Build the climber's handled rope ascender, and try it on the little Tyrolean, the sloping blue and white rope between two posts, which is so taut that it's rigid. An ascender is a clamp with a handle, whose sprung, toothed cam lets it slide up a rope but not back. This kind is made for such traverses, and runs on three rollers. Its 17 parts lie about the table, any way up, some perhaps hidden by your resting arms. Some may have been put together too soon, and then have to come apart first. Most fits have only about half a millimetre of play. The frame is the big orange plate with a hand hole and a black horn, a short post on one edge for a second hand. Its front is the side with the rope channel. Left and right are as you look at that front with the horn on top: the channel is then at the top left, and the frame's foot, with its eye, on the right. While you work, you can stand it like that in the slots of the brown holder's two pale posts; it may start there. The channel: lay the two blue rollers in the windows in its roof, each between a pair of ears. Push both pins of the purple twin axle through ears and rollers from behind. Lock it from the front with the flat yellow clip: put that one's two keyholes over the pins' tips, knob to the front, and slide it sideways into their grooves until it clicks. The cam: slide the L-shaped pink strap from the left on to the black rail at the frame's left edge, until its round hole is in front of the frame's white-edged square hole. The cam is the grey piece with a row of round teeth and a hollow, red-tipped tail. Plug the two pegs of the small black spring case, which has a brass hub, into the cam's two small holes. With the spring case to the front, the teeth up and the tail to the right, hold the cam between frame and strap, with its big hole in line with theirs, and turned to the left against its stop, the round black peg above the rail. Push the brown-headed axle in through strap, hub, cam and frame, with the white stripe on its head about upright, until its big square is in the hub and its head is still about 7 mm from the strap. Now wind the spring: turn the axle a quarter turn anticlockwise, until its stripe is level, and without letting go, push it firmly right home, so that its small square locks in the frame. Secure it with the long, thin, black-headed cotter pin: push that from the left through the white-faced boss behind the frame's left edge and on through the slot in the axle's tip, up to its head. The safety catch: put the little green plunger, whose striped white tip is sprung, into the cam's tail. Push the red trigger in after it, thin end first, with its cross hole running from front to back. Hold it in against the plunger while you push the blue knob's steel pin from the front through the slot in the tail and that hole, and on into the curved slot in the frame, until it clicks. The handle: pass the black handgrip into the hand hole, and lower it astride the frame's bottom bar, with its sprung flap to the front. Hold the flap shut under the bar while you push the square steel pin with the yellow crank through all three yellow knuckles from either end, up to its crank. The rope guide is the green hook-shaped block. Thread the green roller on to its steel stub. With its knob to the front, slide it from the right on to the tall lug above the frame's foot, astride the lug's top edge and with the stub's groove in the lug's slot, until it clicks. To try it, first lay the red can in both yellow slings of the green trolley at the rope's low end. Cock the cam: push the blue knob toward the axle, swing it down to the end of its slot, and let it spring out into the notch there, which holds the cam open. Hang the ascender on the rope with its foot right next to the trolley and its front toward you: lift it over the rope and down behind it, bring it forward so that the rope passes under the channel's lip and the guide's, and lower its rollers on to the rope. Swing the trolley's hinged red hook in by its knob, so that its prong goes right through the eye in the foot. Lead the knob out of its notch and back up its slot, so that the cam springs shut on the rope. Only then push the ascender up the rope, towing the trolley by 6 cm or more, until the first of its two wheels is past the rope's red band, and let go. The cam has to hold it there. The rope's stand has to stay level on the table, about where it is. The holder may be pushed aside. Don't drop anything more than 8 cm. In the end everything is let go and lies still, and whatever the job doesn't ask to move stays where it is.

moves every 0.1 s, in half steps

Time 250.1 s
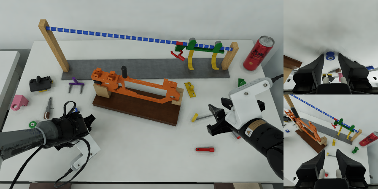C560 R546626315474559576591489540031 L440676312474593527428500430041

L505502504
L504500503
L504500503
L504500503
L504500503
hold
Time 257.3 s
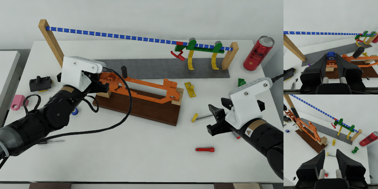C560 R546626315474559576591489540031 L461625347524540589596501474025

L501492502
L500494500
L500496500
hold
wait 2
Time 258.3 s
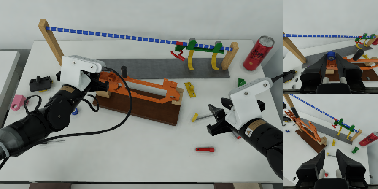C560 R546626315474559576591489540031 L461623348524536590597501474025

L504518495
L501518497
L498518496
L498520496
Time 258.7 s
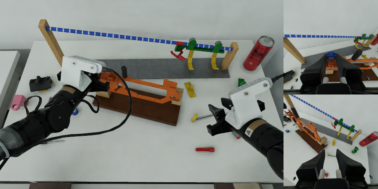C560 R546626315474559576591489540031 L462623347525535590596501473025

L498520496
L499516498
L499510498498500501490
L499504498498500501504
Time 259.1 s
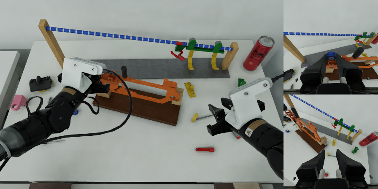C560 R546626315474559576591489540031 L462625347524537590596501473025

hold
hold
hold
hold
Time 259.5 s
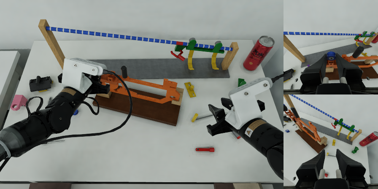C560 R546626315474559576591489540031 L462626347524538589596502473025

hold
hold
hold
hold
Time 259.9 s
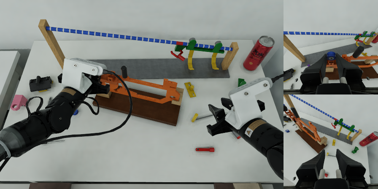C560 R546626315474559576591489540031 L462626347524538589596501473025

hold
L499502503502498499500
L497504504504498500500
L497508504
L498512501
L500514500
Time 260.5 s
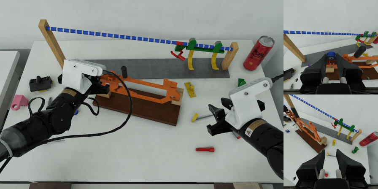C560 R546626315474559576591489540031 L461627347523537590597501474025

L503516501
L504518500
L504518500500502500500
L504514498
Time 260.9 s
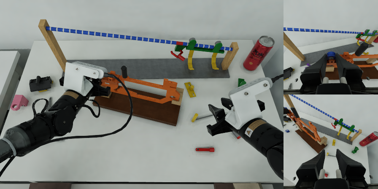C560 R546626315474559576591489540031 L462630347524538590597501474025

L502508499500502500490
L500504500502500499504
hold
hold
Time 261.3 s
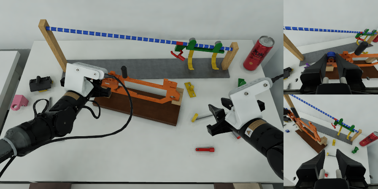C560 R546626315474559576591489540031 L462630347524538589596501474025

hold
hold
hold
hold
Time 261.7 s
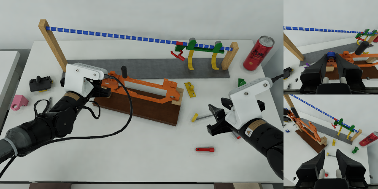C560 R546626315474559576591489540031 L462630347524537590597501474025

hold
hold
L500500500500500500514
L500500500500500500514
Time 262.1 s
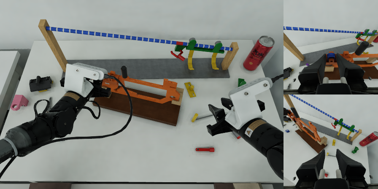C560 R546626315474559576591489540031 L462630347524537590597501474029

L500500500500500500508
hold
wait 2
L497506481494500501500
L491512462489500501500
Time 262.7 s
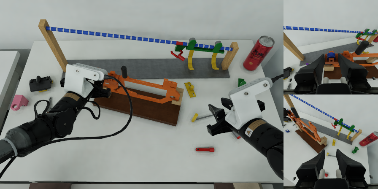C560 R546626315474559576591489540031 L461631346524538589597501474037

L501504450485506501500
L512496446482514500500
L513462461487518498500
L508432477495518496500
